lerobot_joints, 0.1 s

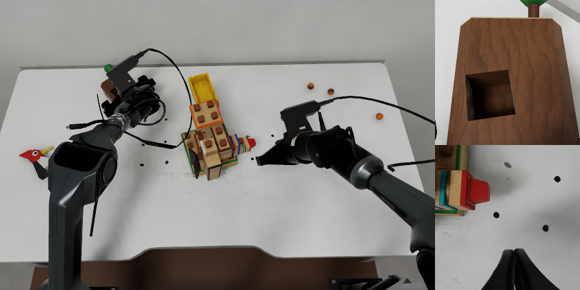R joints 26 92 -55 6 28 1, 332 -139 138, 42 25 -87, 34 -93 -10, 0. L joints -15 138 -100 61 44 -99, 563 276 46, 55 45 -70, 65 -76 2, 99. Camera -1 4 850, 44 0 -90, -2 -100 -1
{"right_j1.pos": 26.1, "right_j2.pos": 91.6, "right_j3.pos": -55.0, "right_j4.pos": 6.0, "right_j5.pos": 28.3, "right_j6.pos": 1.2, "right_grip.pos": 0, "left_j1.pos": -14.9, "left_j2.pos": 137.7, "left_j3.pos": -100.4, "left_j4.pos": 60.9, "left_j5.pos": 44.3, "left_j6.pos": -98.8, "left_grip.pos": 99}

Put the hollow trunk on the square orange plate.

{"right_j1.pos": 26.1, "right_j2.pos": 91.6, "right_j3.pos": -55.0, "right_j4.pos": 6.0, "right_j5.pos": 28.3, "right_j6.pos": 1.2, "right_grip.pos": 0, "left_j1.pos": -14.5, "left_j2.pos": 138.3, "left_j3.pos": -101.0, "left_j4.pos": 60.5, "left_j5.pos": 43.8, "left_j6.pos": -97.6, "left_grip.pos": 59}
